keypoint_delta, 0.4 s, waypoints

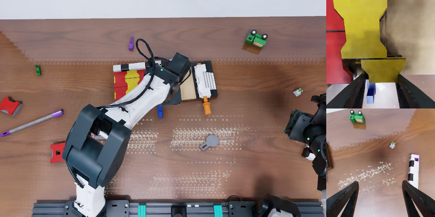R 366 592 193, 22 71 67, 95 0 -32, 62. L -13 744 319, -4 97 24, 100 1 10, 44. Camera 794, -2 93 35, 100 2 0

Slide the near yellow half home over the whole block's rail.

R500500497510496502500496502 L494499497497500501506500502
